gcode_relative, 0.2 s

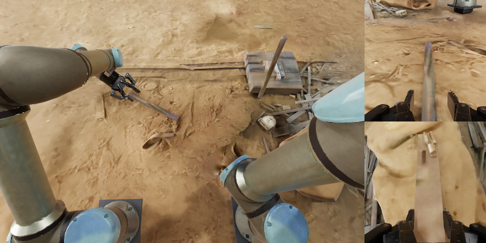R 334 -658 178, 0 -47 -88, -100 -3 1, 45. L 554 243 30, -41 -73 -54, -87 49 0, 53. Camera 72 23 809, 40 -2 -92, -2 -100 1

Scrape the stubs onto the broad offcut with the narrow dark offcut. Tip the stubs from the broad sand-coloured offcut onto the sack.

T1 G91 G1 X2.4 Y-9.8 Z13.6 A7.1 B0.3 C0.0 S4.8
T2 G91 G1 X0.1 Y13.2 Z41.6 A0.0 B0.0 C0.0 S87.6
